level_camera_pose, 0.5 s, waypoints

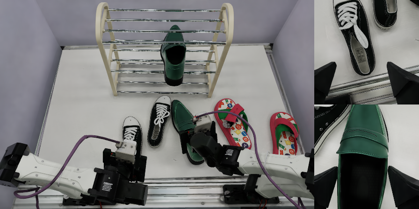R 136 873 360, -26 51 82, 95 -1 31, 88. L -109 832 245, 17 54 83, 98 1 -20, 88. Camera 952, -1 87 50, 100 1 0
R534718340474551582595499531088 L473708311517554583598501480088

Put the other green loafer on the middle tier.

R534718340474552582595499531048 L474709314516554583598500481079
